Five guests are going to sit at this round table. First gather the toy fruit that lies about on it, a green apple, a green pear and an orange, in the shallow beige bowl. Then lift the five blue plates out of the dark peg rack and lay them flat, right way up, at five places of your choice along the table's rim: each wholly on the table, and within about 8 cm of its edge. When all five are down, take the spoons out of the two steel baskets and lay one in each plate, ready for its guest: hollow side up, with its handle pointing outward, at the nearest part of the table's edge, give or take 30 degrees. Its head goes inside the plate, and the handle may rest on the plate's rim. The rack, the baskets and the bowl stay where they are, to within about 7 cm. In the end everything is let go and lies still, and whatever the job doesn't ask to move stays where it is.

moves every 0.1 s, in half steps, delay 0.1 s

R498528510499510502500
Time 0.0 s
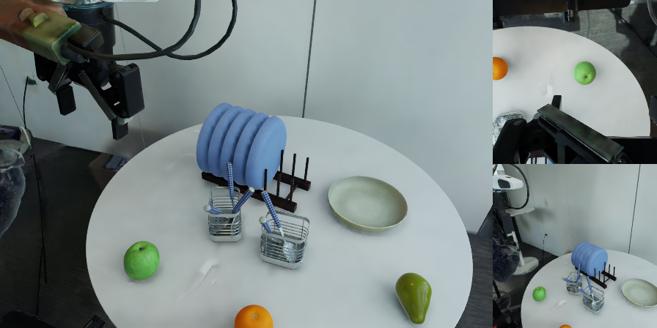C536 R449569357486599503411486544088e430497238

R499556519497520501500
R498580527497534503500
R495594530494544504500
R494596532493552506500
R496594531493554506500
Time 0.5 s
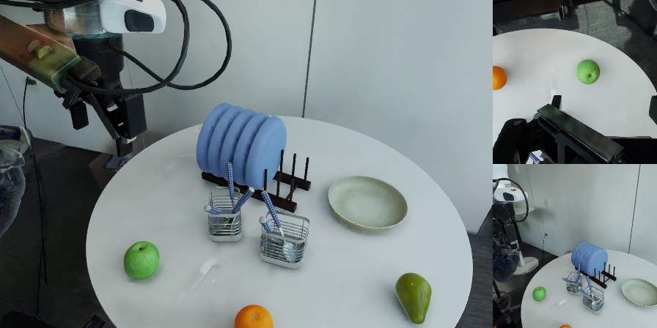C536 R448581361485599503421486560088e430495243

R496590531493556506500
R496588531493556506500
R496588531494558504500
R497590529494558504500
R497590529493558506500
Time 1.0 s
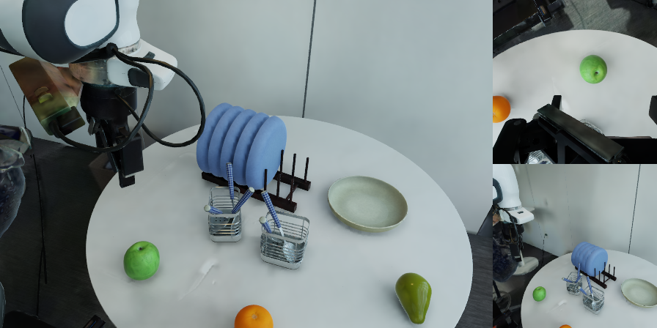C536 R448597367484599504445488583088e431492254

R498590527493556506500
R498590527493556506500
R498592527493556506500
R496592526493558506500
R497592525493558506500
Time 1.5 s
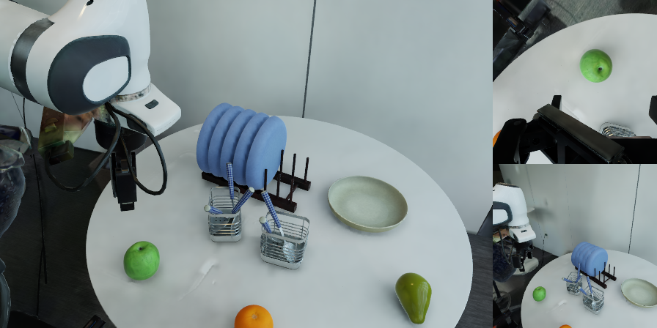C536 R447613372483598506477490597088e434489267

R495592524493558506500
R495594524493556506500
R494594521493556506500
R494594521493556508500
R494594521493558508500
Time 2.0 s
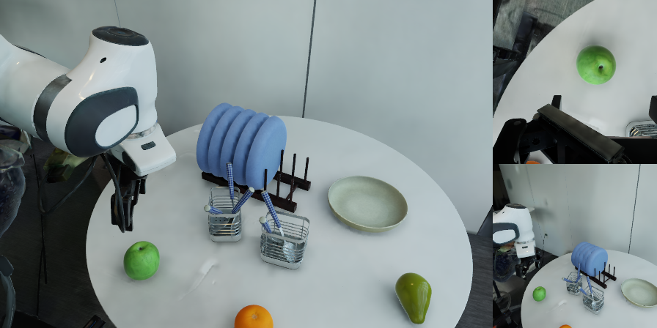C536 R447630376483598508510494599088e440489283

R494594521493558508500
R491592522494556509500
R489584522495550507500
R489566522495542507500
R490554520496532505500
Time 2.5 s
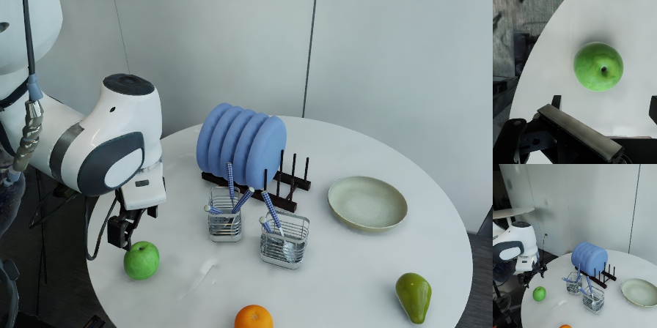C536 R446646378483598510541498591088e448493299

R488544519499524504500
R489536517499518504500
R490532513499516502500
R493526512499514502500
R494524510497512501500
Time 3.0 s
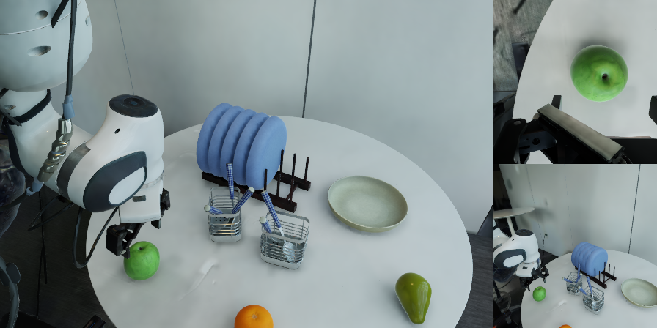C536 R445653379482598511551500586088e452496307

R496522511497510501500
R496520511500510500500
R496518511500510500500
R497514507500508500500
R497508507
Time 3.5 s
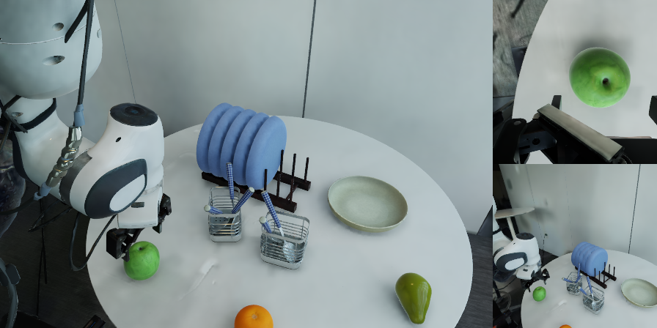C536 R444657380482598511555501583088e453499311

R500502506
R500500506
R500498506
R499498504
R499500504
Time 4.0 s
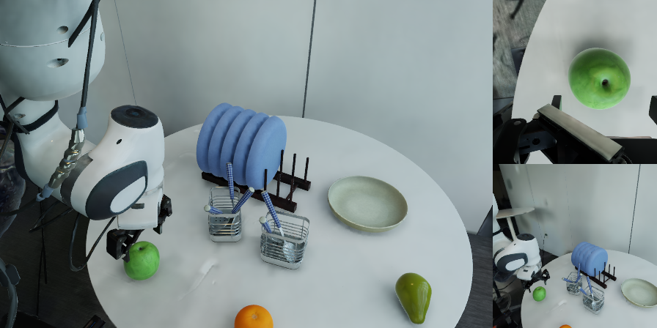C536 R444657381482598511556501583088e454499312

hold
hold
hold
hold
hold
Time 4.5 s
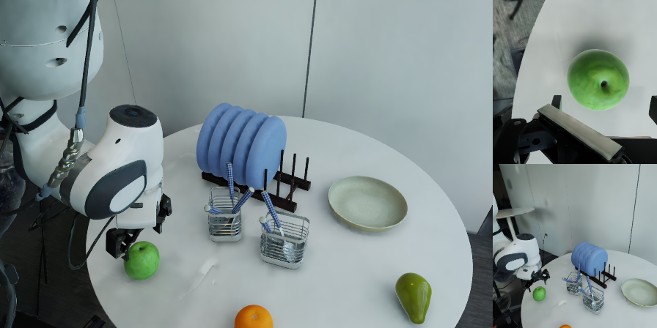C536 R444657381483598511557501582088e454500314

R496526505
R493552512
R488574515
R486586514
R486582514
R489574513
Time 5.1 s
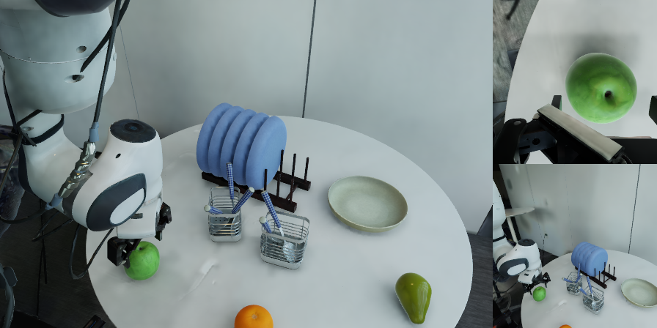C536 R443667382483598512558500582088e456506321

R491556512
R494542510
R496524509
R500512506
R500504504
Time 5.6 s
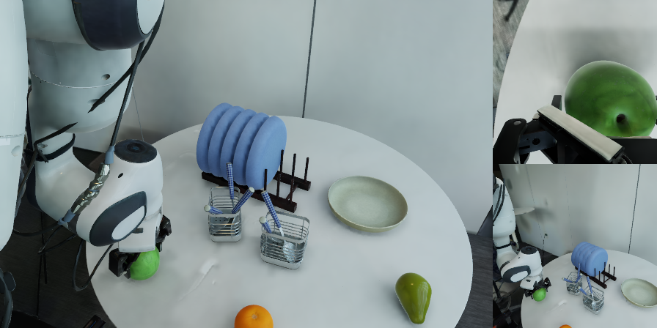C536 R441675383483598511559501581088e458513329

R501500503500494500500
R502498501500494500500
R502500501500494500500
R501500498500494500460
R501500498500496500460
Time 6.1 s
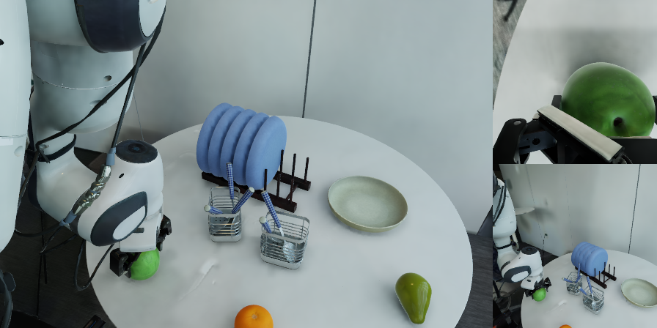C536 R441675384483598512558501582085e458513330

R501500498500498500460
R500502496500498500460
R500472496500498500460
R500442496500500500460
R512400507500504500490
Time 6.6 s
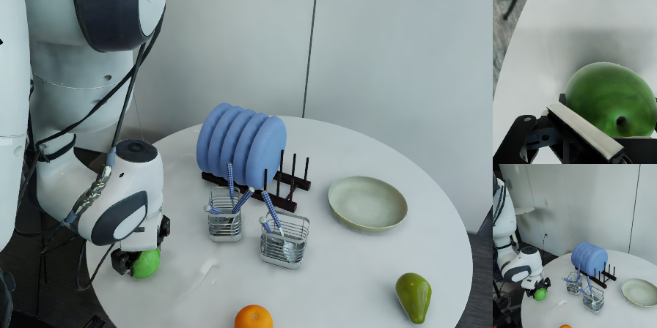C536 R441675385483598512557500582077e457512328

R523362513502508501490
R541342522504518500490
R554338526506528500490
R569350527508534501490
R576364530510536502490
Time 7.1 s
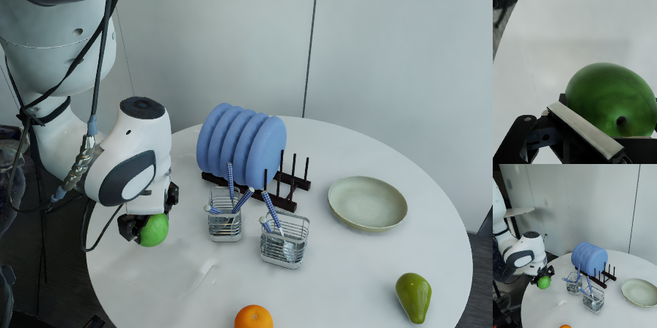C536 R448654393484597517561496579077e454502316

R584382538510536502490
R589394546509538504490
R584416548509534506490
R580434547507530505490
R576448543507528505490
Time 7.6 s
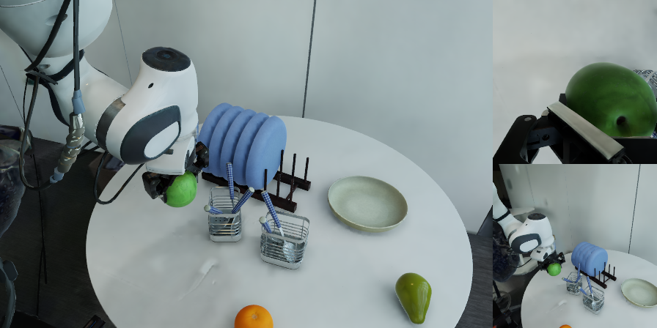C536 R467633404490595529576489564077e452495304

R551464529503520503490
R553472530503520503490
R558476534503520503490
R570478541505522504490
R558486534502518505490
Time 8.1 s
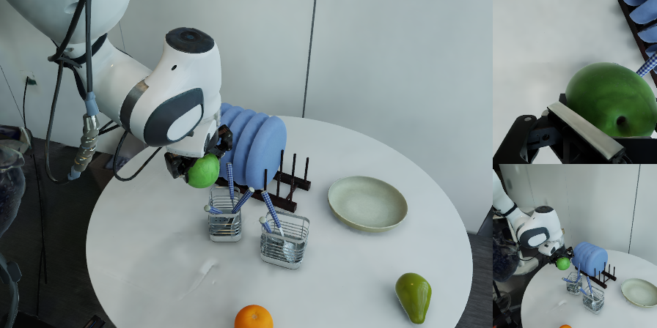C536 R477628410494594534582486555077e453495304

R561492535502518505490
R566496539504520506490
R577498545504522506490
R561500537504518506490
R564504540504520506490
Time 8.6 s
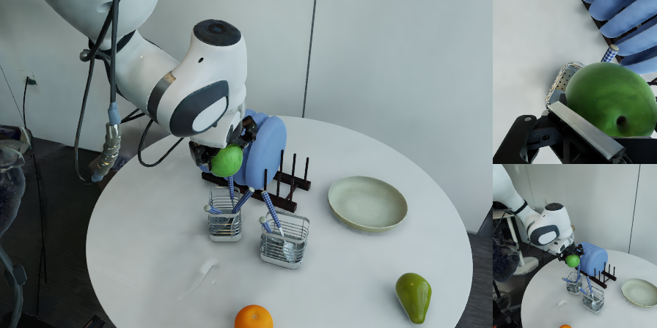C536 R490625417497593538587484546077e457497307

R567506542507522505490
R578508548507524505490
R562508539507520505490
R567512542509522506490
R573514544509524506490
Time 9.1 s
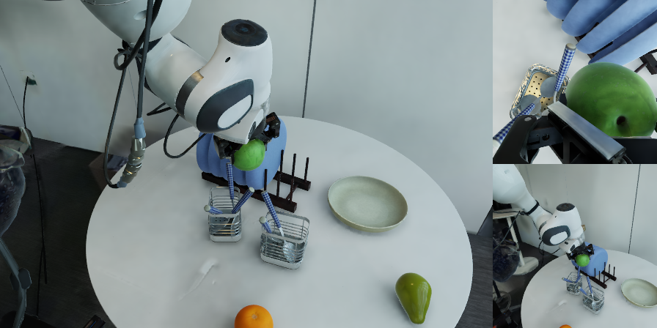C536 R503626423501592540591483538077e461501312

R582516548511526504490
R566514541509522504490
R567518542511522504490
R571522543510524506490
R583524546513526505490
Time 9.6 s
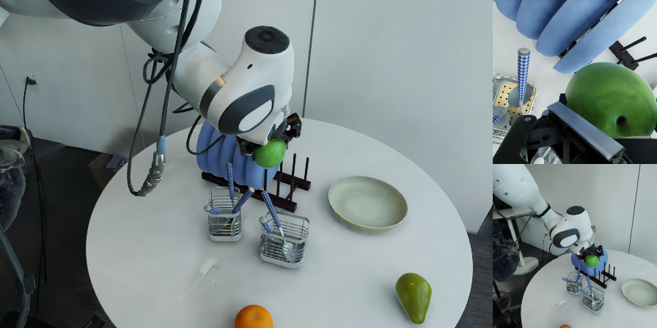C536 R517628429506590544594481527077e466507319

R567520537510522506490
R571524537510522506490
R575526538511524504490
R584528542513526505490
R566524535511522504490
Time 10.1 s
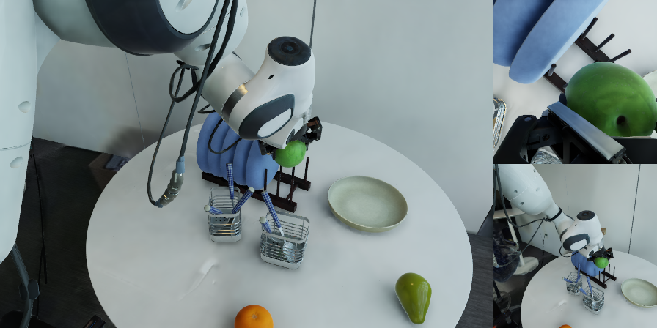C536 R529631434510588547596480517077e471513324

R570528536511522504490
R576528536511524504490
R586532538513526505490
R569526532510522506490
R574530531513524505490
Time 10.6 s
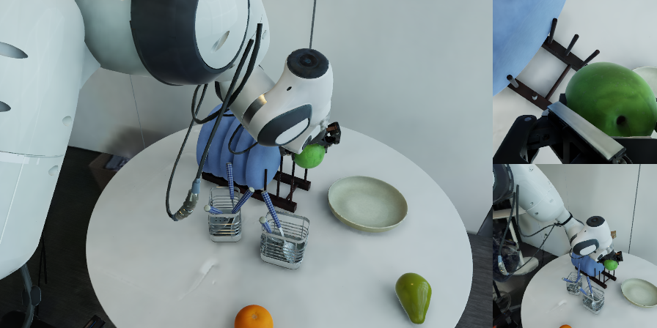C536 R542636438515586549598479507077e476521329

R577532533513524505490
R587536536515526506490
R570530530513522505490
R574534529513524505490
R579536529513526505490
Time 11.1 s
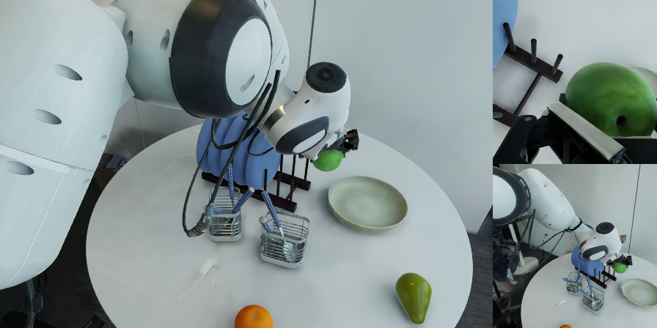C536 R555642442520584551598479495077e482532333

R589540531515528506490
R571532526513522505490
R573538527513522505490
R580540527515524506490
R588544526516526504490
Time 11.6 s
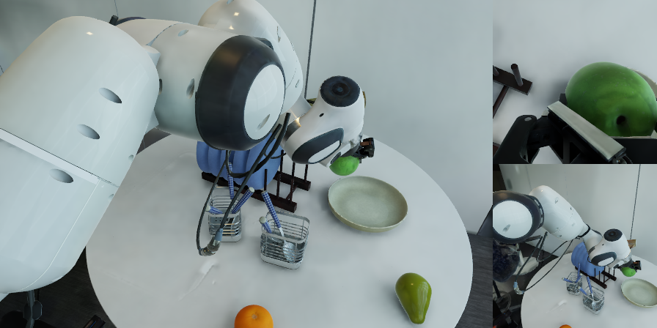C536 R568648446526581552596479484077e485543337

R573538522513522505490
R569548521513520505490
R569556521512520507490
R572560520512518507490
R561552515512516507490
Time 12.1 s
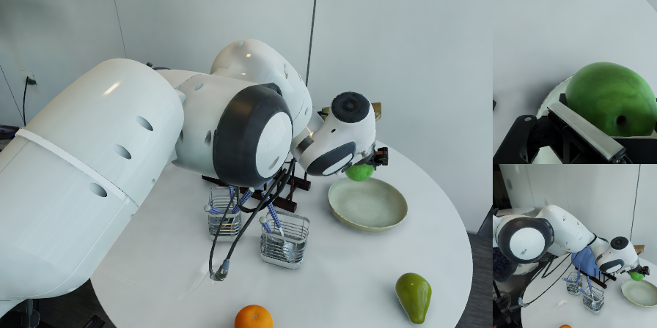C536 R580655448532579552594478475077e488558339

R544554513510512506490
R528552511510510508490
R518548509508508507490
R512542507507508509490
R512536503507506509490
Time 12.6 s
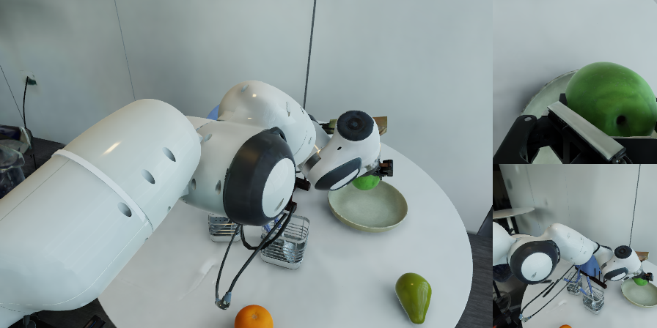C536 R584663449534578553594478472077e490570339

R513530501507506509490
R513526499505506509490
R512526498505508509490
R512526496505508509490
R510526496505508509490
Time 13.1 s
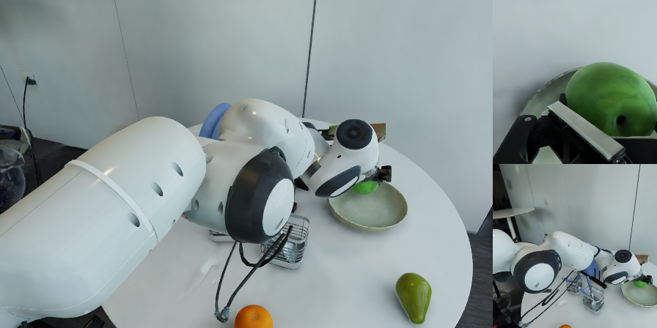C536 R585668450533578553594479472077e490577339

R510520496505506509490
R510514496505506509490
R511508494503506508490
R511506494503506508490
R510506491503508508490
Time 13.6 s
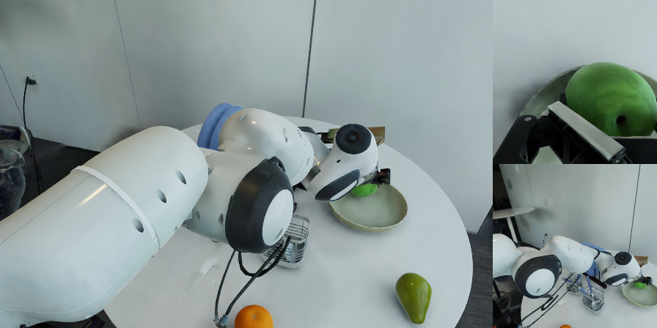C536 R585670451534577554594479472077e490581338

R510506491503508508490
R507506492503506508490
R506504496502504505490
hold
hold
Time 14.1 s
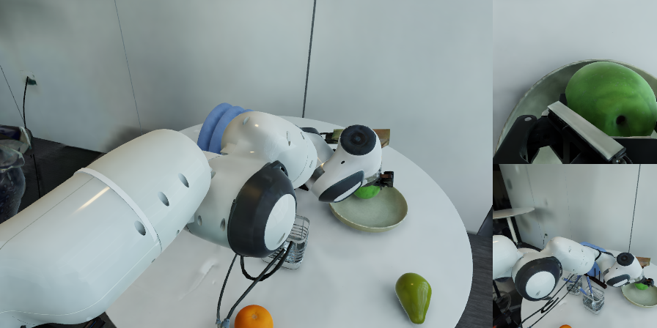C536 R587671449533578553593482469077e491582338

R494500504
R495500502
hold
hold
hold
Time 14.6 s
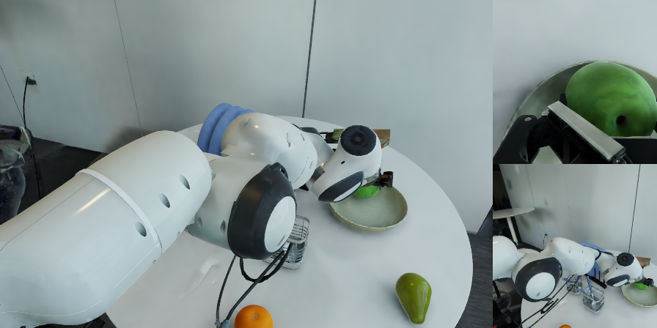C536 R586671450532578554593483468077e491582338

hold
R501502498501498498514
R501504498501498498512
R491482484501498498512
R484462470499500497505
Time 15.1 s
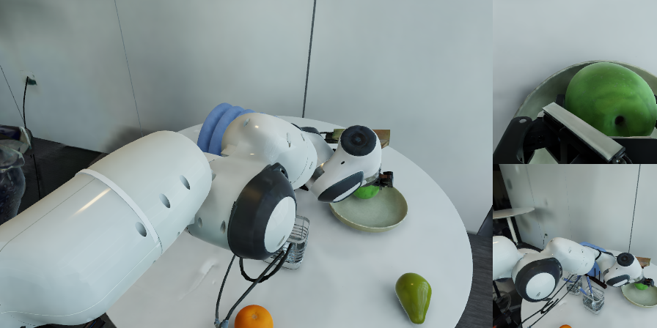C536 R586671450532577555593484468089e491579338

R470428441
R451398416492498503500
R446390382481494510500
R438432385475492514500
R426476344463492522500
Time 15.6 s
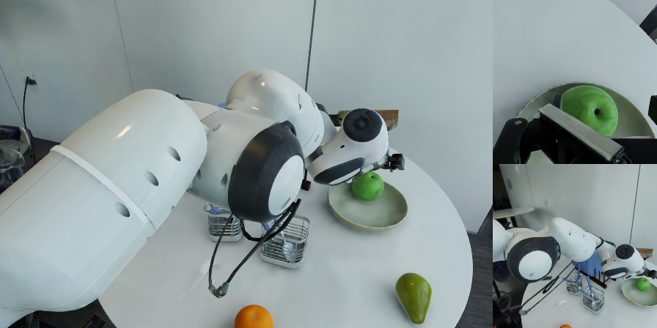C536 R588649447535574558593481467088e492560337

R431520359467494519500
R452504365468494515500
R470482374471494512500
R482468372471492512500
R484466393475494509500
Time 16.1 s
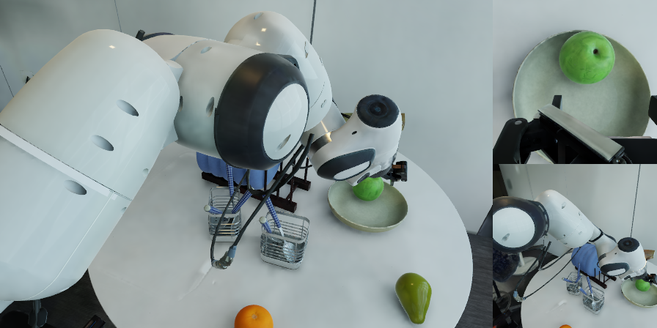C536 R582651427526585546595486473088e490541333

R487468392475494509500
R488474388475492509500
R492478379472492511500
R492480396476494508500
R495482393475494509500
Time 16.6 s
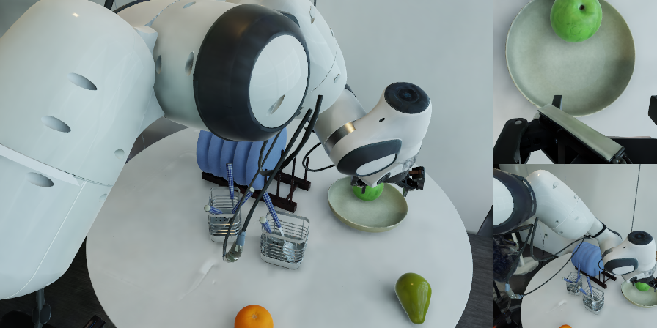C536 R584647412519591536597489477088e490532328

R496482391475494509500
R500484382472492511500
R499484399477494508500
R500486397477494508500
R502488391477494508500
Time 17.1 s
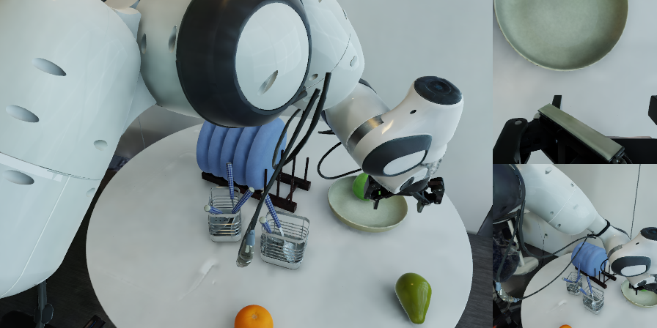C536 R585646398513595527598492480088e490528325

R506492382475492509500
R504490398479494509500
R506498397479494509500
R507504395477492510500
R508510392475492509500
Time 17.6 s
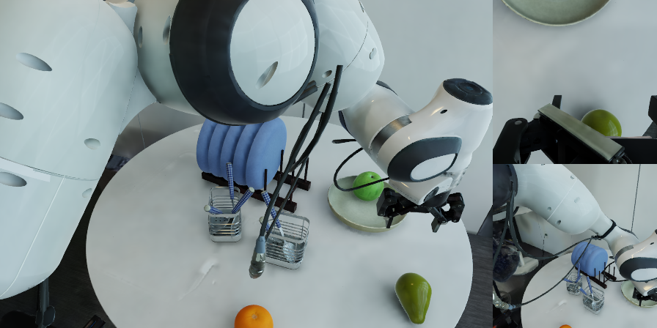C536 R588647382506599515599496484088e491527323

R510508405478492506500
R509520424483494506500
R506530442483494504500
R506538453486496503500
R508536458486496503500
